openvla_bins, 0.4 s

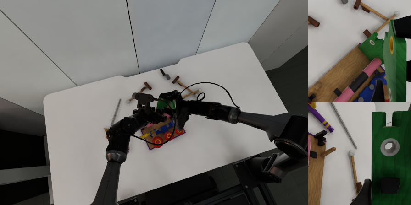R 45 5 733, -87 -16 47, -22 -74 -64, 83. L 15 35 704, 49 -21 84, 87 16 -47, 36. Camera 916, 0 -31 -95

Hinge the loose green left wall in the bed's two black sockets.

128 128 128 128 128 128 105 128 128 128 129 129 128 0
